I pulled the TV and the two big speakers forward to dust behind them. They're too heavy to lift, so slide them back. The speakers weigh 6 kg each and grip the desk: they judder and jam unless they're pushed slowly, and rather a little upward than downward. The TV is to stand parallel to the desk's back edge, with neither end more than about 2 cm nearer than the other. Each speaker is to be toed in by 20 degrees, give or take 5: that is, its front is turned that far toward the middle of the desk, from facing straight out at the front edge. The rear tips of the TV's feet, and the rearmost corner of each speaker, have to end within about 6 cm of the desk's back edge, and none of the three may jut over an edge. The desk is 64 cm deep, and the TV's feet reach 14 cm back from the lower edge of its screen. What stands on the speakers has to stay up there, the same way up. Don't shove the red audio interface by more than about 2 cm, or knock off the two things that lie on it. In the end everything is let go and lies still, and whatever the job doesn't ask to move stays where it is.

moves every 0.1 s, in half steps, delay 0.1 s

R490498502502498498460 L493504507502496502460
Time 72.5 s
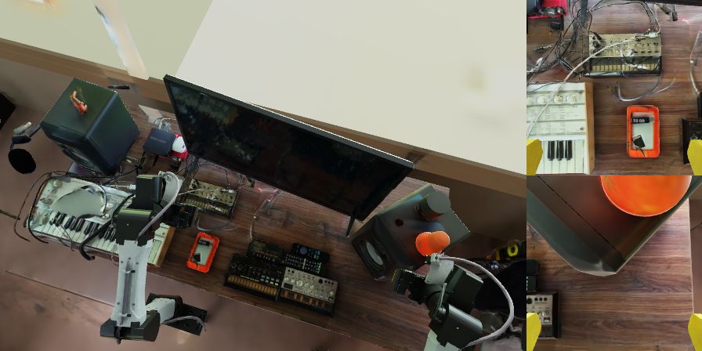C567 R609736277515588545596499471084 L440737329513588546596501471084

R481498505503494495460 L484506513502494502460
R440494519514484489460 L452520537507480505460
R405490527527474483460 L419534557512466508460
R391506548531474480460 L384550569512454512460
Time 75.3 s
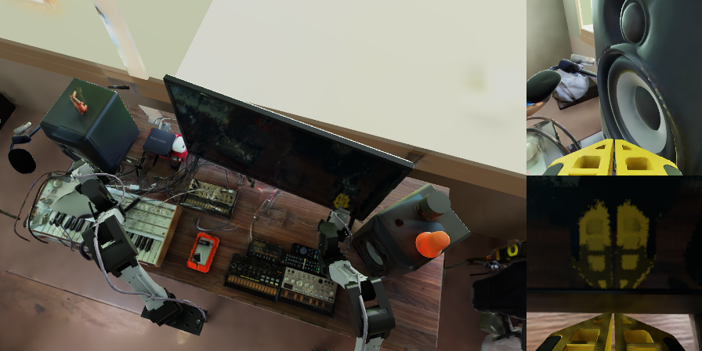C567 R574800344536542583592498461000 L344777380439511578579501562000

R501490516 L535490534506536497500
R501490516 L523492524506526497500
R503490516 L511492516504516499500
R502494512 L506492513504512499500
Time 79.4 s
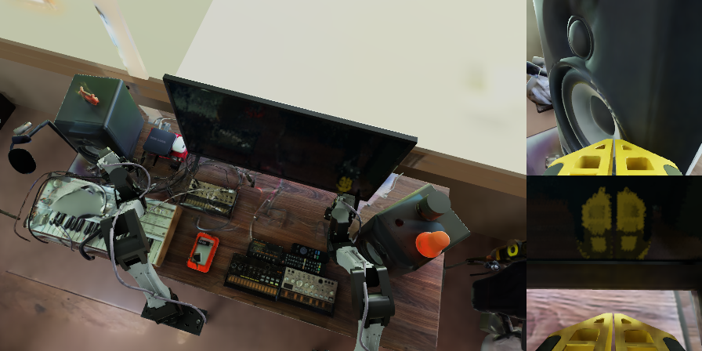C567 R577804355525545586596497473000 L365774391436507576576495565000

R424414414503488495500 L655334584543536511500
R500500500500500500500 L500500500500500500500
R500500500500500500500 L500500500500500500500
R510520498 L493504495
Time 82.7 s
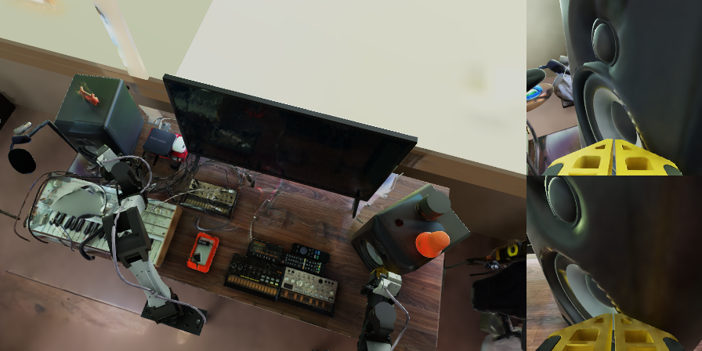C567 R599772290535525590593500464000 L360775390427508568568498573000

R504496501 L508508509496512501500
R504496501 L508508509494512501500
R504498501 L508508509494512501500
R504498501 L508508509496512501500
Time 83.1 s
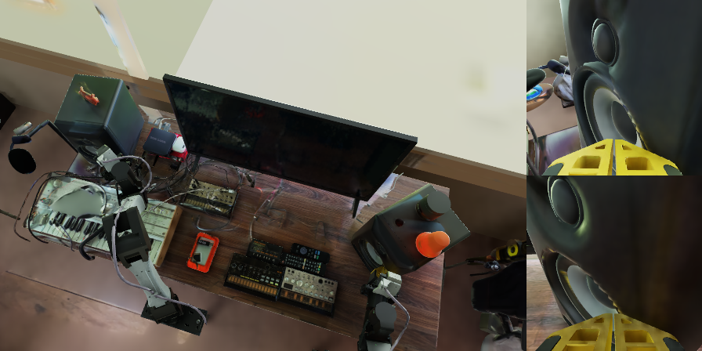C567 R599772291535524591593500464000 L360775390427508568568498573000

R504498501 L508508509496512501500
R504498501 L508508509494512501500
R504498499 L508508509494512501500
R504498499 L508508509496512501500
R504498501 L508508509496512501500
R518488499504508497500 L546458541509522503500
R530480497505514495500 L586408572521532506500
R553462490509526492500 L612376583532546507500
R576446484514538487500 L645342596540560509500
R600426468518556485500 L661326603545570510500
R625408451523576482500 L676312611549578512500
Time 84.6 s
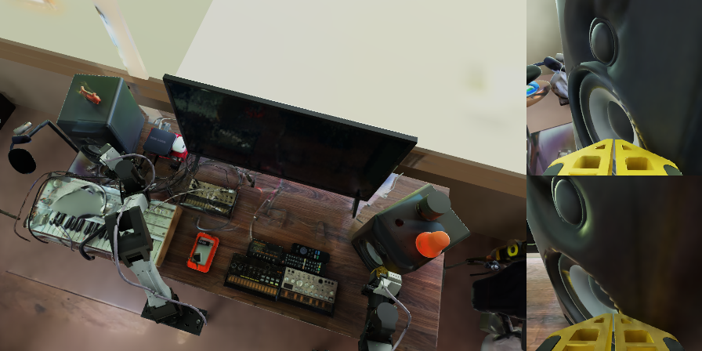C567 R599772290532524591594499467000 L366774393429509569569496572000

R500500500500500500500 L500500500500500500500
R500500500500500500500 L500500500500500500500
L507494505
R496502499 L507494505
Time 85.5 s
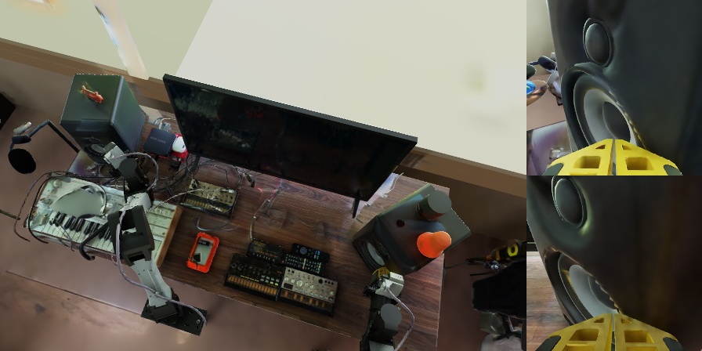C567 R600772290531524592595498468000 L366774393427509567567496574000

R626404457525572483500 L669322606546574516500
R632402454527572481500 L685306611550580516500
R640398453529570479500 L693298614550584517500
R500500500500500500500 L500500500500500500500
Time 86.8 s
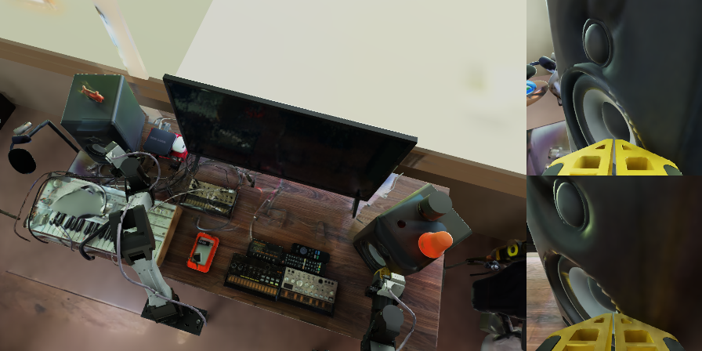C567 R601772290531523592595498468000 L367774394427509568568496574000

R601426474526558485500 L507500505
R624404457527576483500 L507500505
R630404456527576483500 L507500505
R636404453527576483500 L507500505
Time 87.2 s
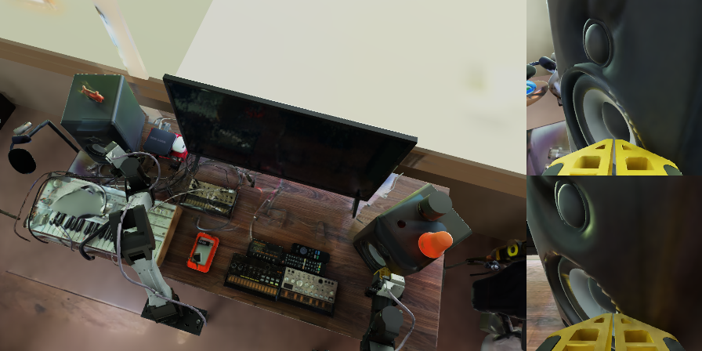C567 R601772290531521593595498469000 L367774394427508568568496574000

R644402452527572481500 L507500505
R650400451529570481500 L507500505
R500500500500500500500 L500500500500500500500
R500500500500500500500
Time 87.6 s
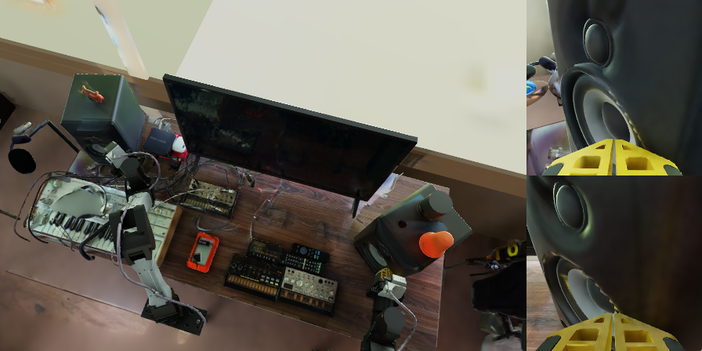C567 R599774289527524593596497472000 L367774394427508568568496574000

R529474501511516496500
R516488499506512499500
R504494499502506500500
R506494499502506500500
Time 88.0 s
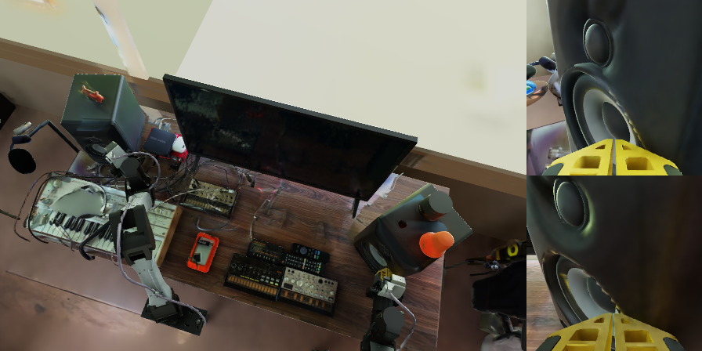C567 R602772289532520593595497468000 L367774394427508568568496574000

R506494499
R491498497504500499500
R479500496506494501500
R462506505510478500500
R451516511511466502500
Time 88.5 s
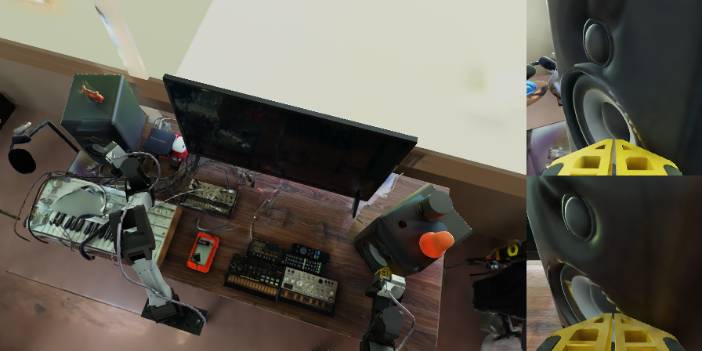C567 R601769290531514594595497469000 L367774394427508568568496574000

R445528522509452504500
R444538530505444505500
R462540525497454505500
R473538517493464505500
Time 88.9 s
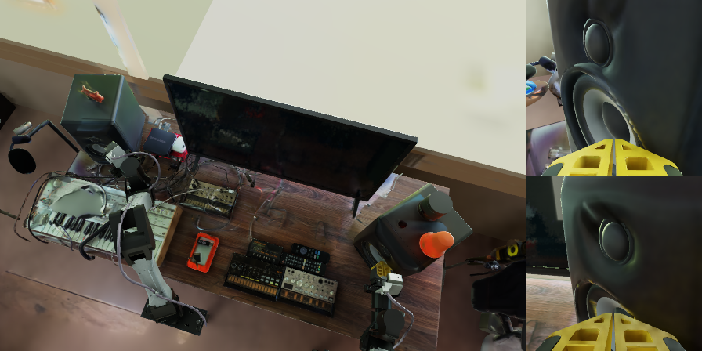C567 R596772296510507599599500490000 L367774394427508568568496574000

R488514512496476503500
R501504514500484500500
R519482515506498497500
R537470516507512493500
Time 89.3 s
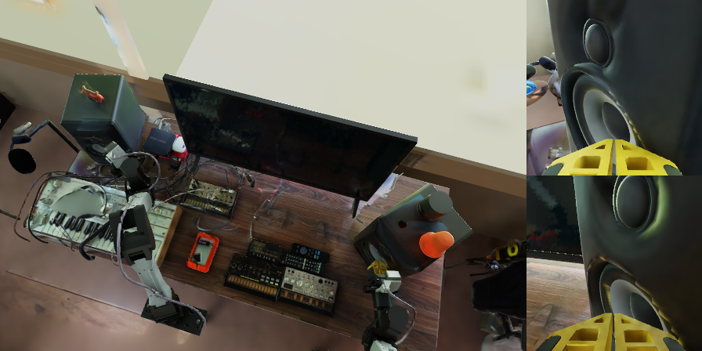C567 R595775296503510599600502497000 L367774394427508568568496574000

R500500500500500500500
R500500500500500500500
hold
R504498499
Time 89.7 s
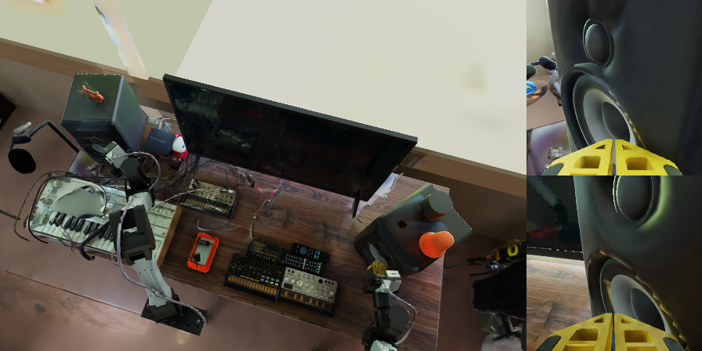C567 R595775296503510599600501497000 L367774394427508568568495574000

R517488503504506497500
R531480505507510495500
R552464505512518490500
R572448507516526485500
R600426504521544482500
R626404502529562479500
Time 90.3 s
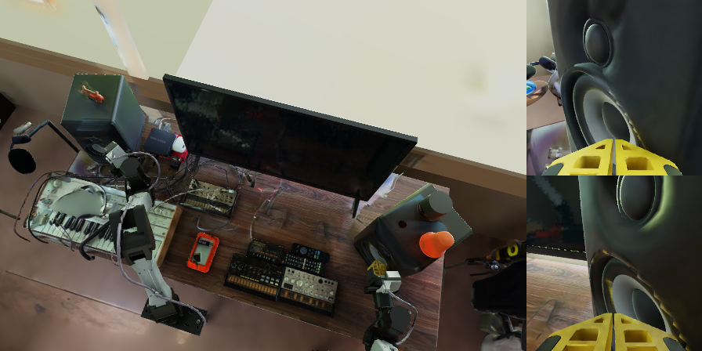C567 R595775296499509600600500501000 L367774394427508568568495574000

R632402501529564479500
R638400498529562479500
R646398496528560477500
R652396495528560477500
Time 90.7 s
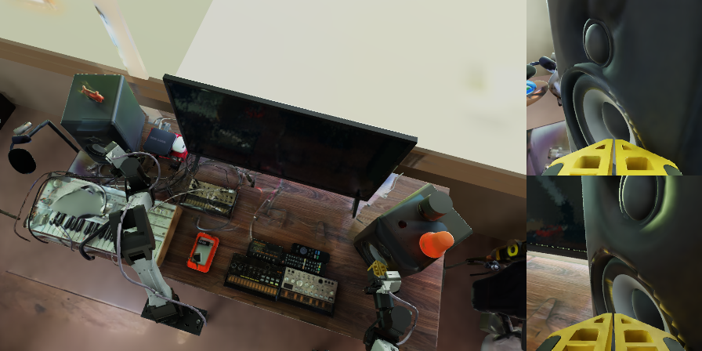C567 R596775295496509600600498504000 L367774394427508568568495574000

R660396496528560477500
R666394497528564477500
R672396496528566477500
R678396497528568477500
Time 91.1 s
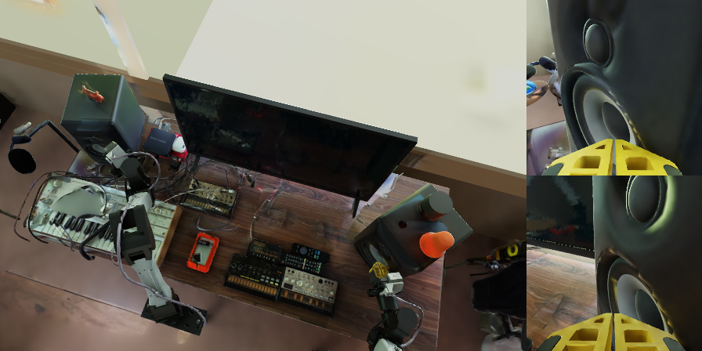C567 R596774294488508599599496512000 L367774394427508568568495574000

R682398498526568477500
R685400499524570477500
R687400503524570475500
R690402505524572473500
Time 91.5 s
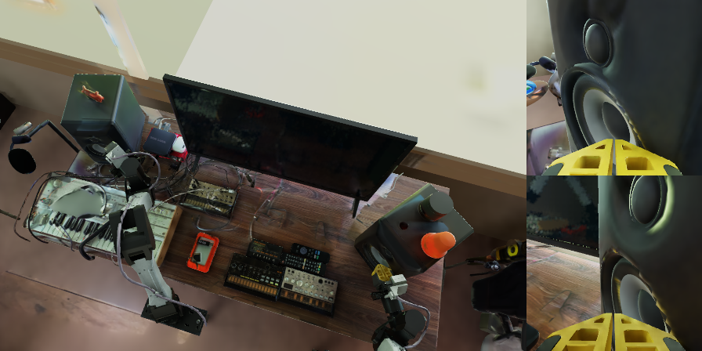C567 R598774292481508598598497519000 L367774394427508568568495574000

R689404509524570473500
R693406510522572474500
R697408511521574472500
R701410513519576470500
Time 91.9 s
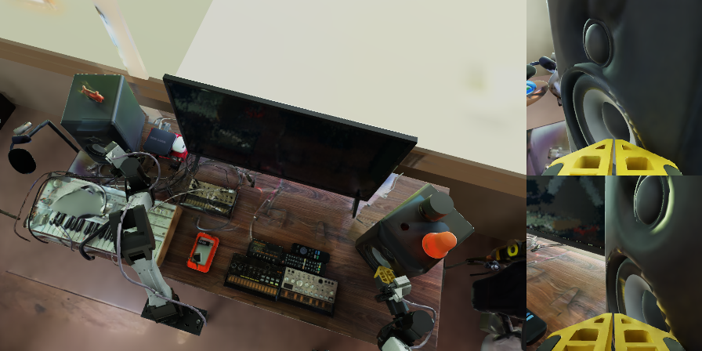C567 R599774290472507596596497528000 L367774394427508568568495574000

R700414517519574470500
R700414519517574469500
R701418521517574469500
R705420524516576467500
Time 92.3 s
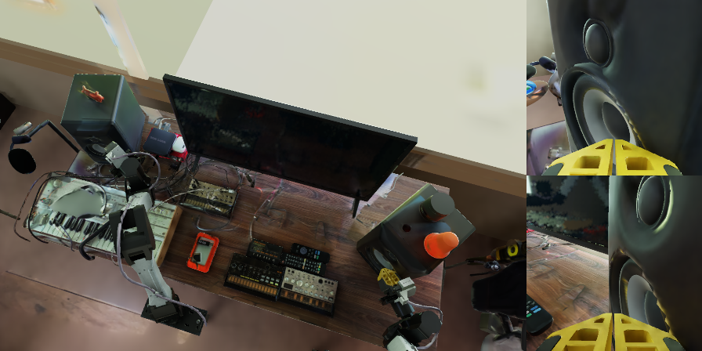C567 R600774289464506593593498536000 L367774394427508568568495574000

R710422525514578467500
R712426527512580465500
R709428530512580463500
R703430535510576464500
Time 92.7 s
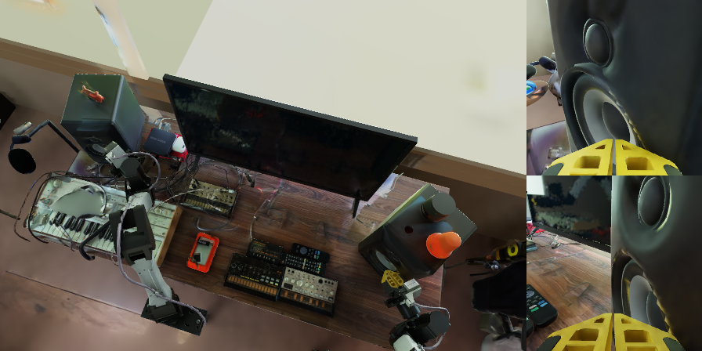C567 R604774287462506592592498538000 L367774394427508568568495574000

R694434538509570462500
R688436541507566462500
R679438545505560460500
R671442547503558459500
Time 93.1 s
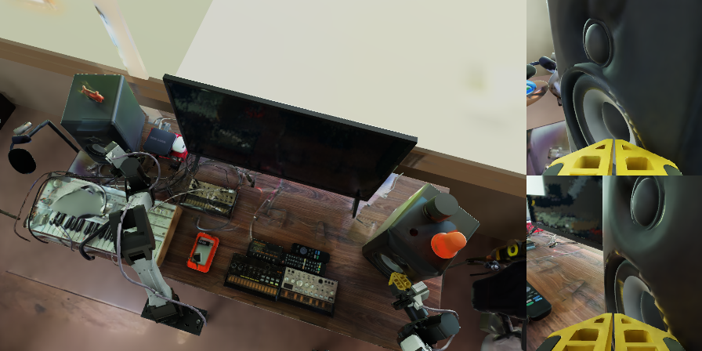C567 R609774286460505592592498540000 L367774394427508568568495574000

R661446548502552457500
R647450551500544455500
R635452553502540457500
R622454555502534455500
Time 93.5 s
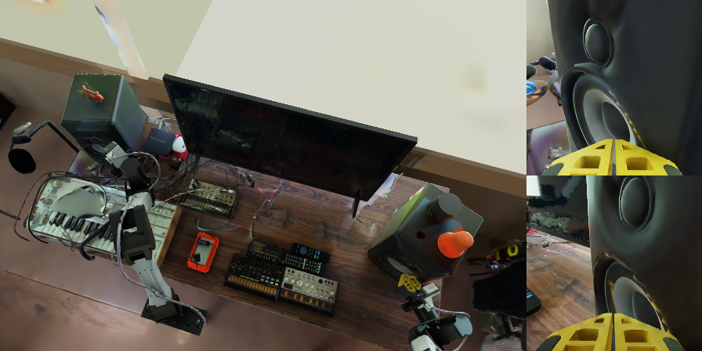C567 R617773285463506593593498537000 L367774394427508568568495574000

R613456555501532459500 L517480515504502501500
R608456558501534459500 L534460530509506504500
R612456559501536459500 L553434547513508506500
R619456562499538462500 L574410564518514509500
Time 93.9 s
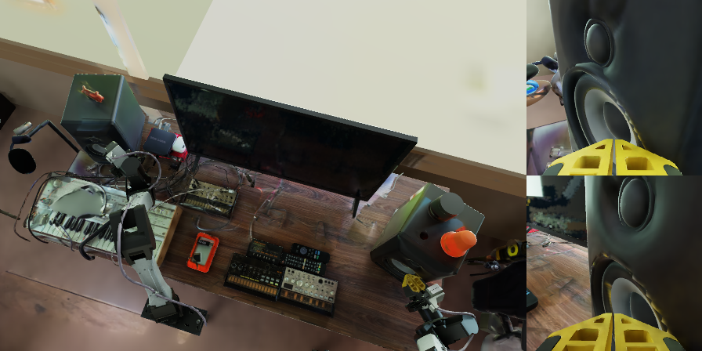C567 R618774284461504592592497539000 L367774393423509563563497578000

R625454565499540460500 L606376579530534509500
R500500500500500500500 L500500500500500500500
R500500500500500500500 L500500500500500500500
R494500501 L507496505
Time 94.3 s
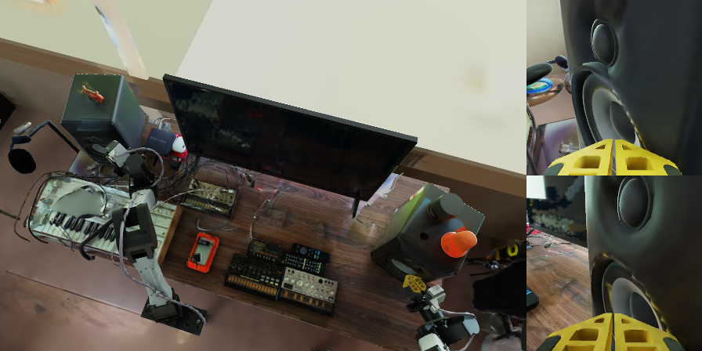C567 R619774284460503592592498540000 L367774393420509560560497580000

R494500501 L507494505
R494500501 L507494505
R494500501 L507494505
R494500501 L507494505
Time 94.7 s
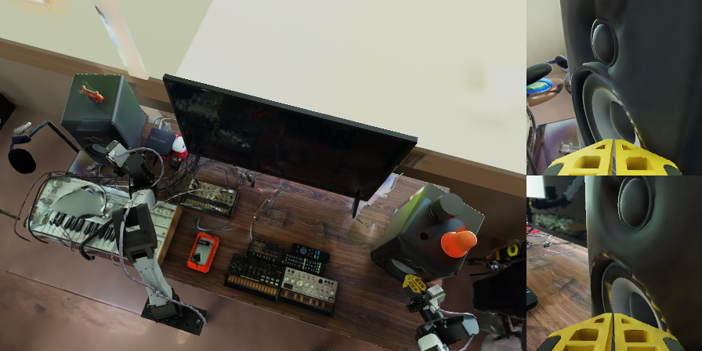C567 R619774284461503592592497539000 L367774393420509560560497580000

R494500501 L507494505
R494500499 L507494505
R496500499 L507494505
R496500499 L507494505
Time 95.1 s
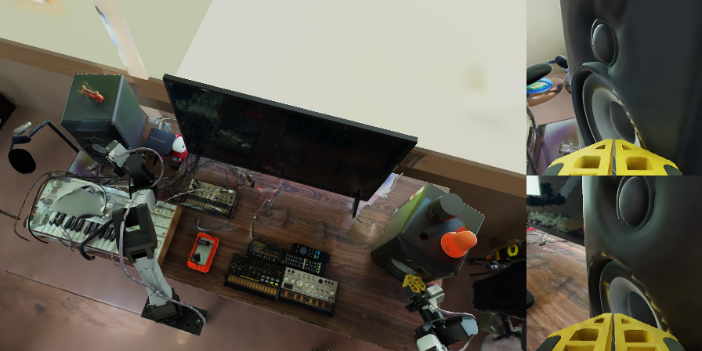C567 R619774284463505593593496538000 L367774393420509560560497580000

R496500499 L507494505
R496500499 L507494505
R521488517497510492500 L507498505
R548476532493524483500 L507500505
R565464535495530472500 L507500505
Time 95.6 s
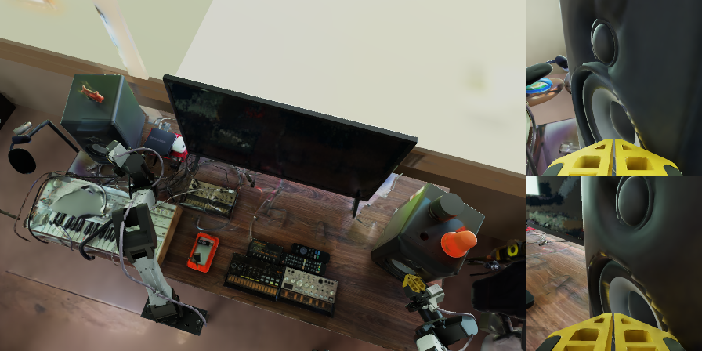C567 R619774285464506593593498536000 L367774393420509560560497580000

R580454538499536462500 L507500505
R584452540503534459500 L507500505
R588452539503534459500 L507500505
R595452542503534459500 L507500505
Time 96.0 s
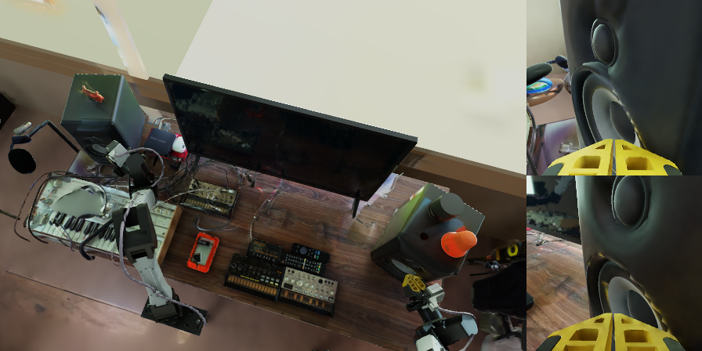C567 R619774285465507594594499535000 L367774393420509560560497580000

R601450543503534459500 L507500505
R609450543503536459500 L507500505
R616450544501538459500 L507500505
R622450545501538459500 L507500505
R628448548501540459500 L507500505
R633448549501540459500 L524480522507510503500
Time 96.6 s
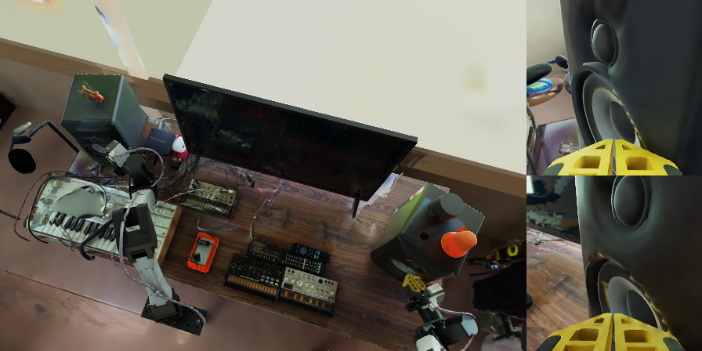C567 R619774285465507594594499535000 L367774393420509560560497580000

R637448549501540459500 L541460537511518504500
R635450551499540460500 L561436554515528505500
R627450550499538462500 L582410573522538508500
R617450552500532464500 L613376585532552508500
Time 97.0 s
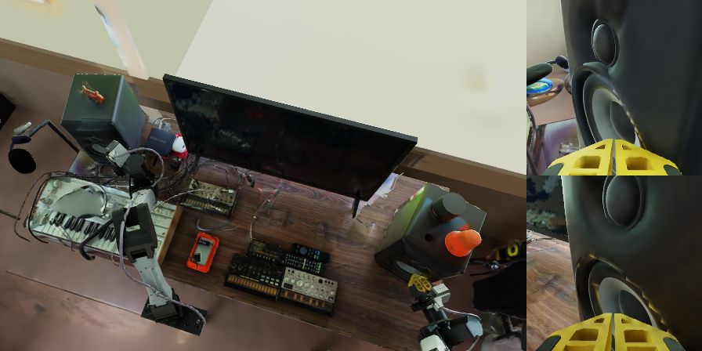C567 R626774285472509596596498528000 L367774393420508559559497581000

R607450554502528465500 L642342601540566509500
R603450553502526465500 L657328606545574510500
R599450555502524465500 L670310612549580512500
R599450555502524467500 L679302616551582511500
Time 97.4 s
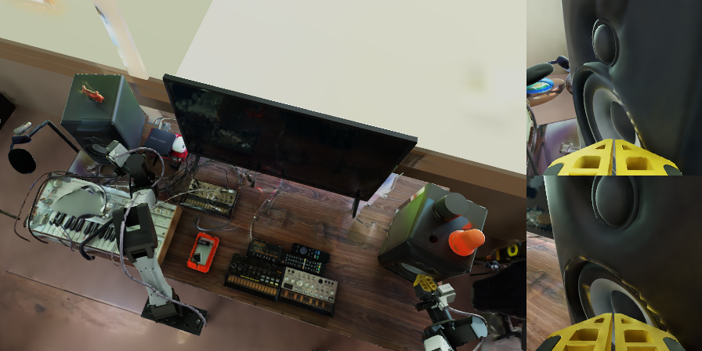C567 R629774285474509596596498527000 L367774393420508559559497580000

R599450555502524467500 L688294619555586511500
R582458548501520473500 L684294617555582511500
R564468541500516480500 L665296605553572511500
R541476527500510488500 L638302587550560509500
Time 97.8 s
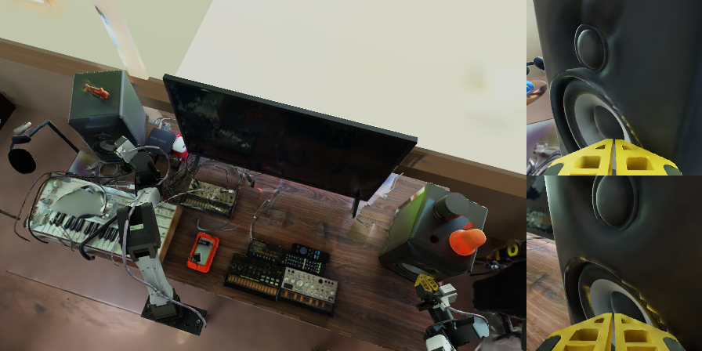C567 R629774285473508596596498528000 L376774399426508567567495574000

R500500500500500500500 L500500500500500500500
L500500500500500500500
R509496506 L507492503
R509496506 L507492505
R500498490 L500498498500508500500
R491502475 L495504493496512499500
